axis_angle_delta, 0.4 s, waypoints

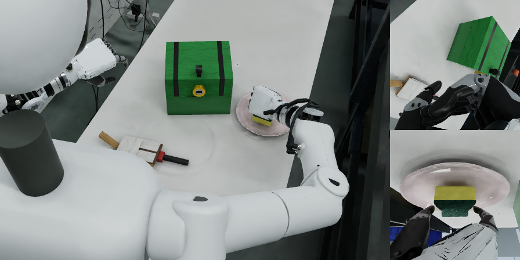R 596 -304 38, 69 -17 -70, 25 97 0, 69, tips 10 86 190, 10 179 202, -6 116 148, -24 121 145, -43 126 152. L 479 92 216, 43 -43 -79, 50 -62 61, 40, tips 36 99 188, 39 169 198, 43 120 148, 60 122 142, 74 130 132. Camera -249 -266 938, 62 13 -77, 21 -98 0

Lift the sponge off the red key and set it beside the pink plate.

right position: 0.0 0.1 -0.9; rotation: -0.26 0.92 0.28 0.2; gripper: 6.5; thumb: 0.0 0.0 0.0; index: 0.0 0.0 0.0
left position: 0.0 0.0 0.0; gripper: 4.6; thumb: 0.0 0.1 0.0; index: 0.0 -0.1 0.0
